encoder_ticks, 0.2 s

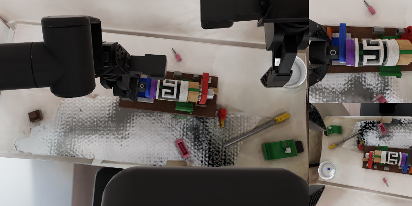R joints -154 -24 137 -125 -84 49 39, 361 -144 321, 1 -10 -99, 100 7 0, 100. L joints 110 131 86 -125 32 65 -31, 342 110 60, 2 -23 -97, -100 2 -2, 44. Camera 135 36 855, 21 2 -98, 9 -100 0
296,1780,3612,625,1094,2610,2496,100,3295,3543,3021,627,2411,2793,1700,44

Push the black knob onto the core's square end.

296,1780,3612,625,1094,2610,2496,100,3295,3542,3022,626,2411,2790,1699,0
